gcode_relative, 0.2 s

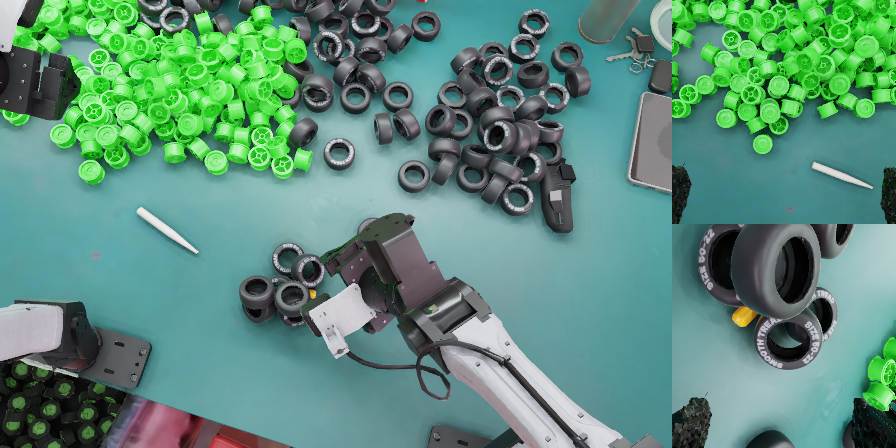R 186 -32 82, 16 58 -80, 52 64 57, 70. L 273 354 299, 46 0 -89, 0 -100 0, 94. Camera 9 -75 936, 28 8 -96, 27 -96 0

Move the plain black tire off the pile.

T1 G91 G1 X1.1 Y2.3 Z-4.9 A0.1 B0.2 C-0.2 S69.6
